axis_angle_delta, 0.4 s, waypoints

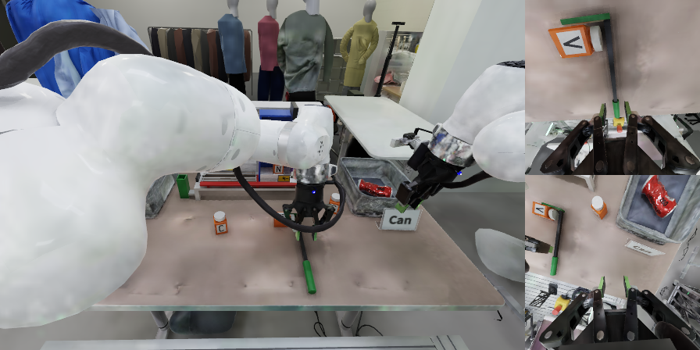R 380 -374 181, 17 6 -98, 35 -94 0, 43. L 376 -125 72, -26 -1 -97, 1 -100 0, 42. Camera -58 15 561, 83 -3 -55, -2 -100 2

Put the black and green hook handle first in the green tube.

right position: 0.1 -0.2 -0.1; rotation: -0.97 -0.24 0.07 0.3; gripper: 4.2
left position: -1.6 0.0 -5.4; rotation: 0.43 0.83 0.35 0.1; gripper: 4.2
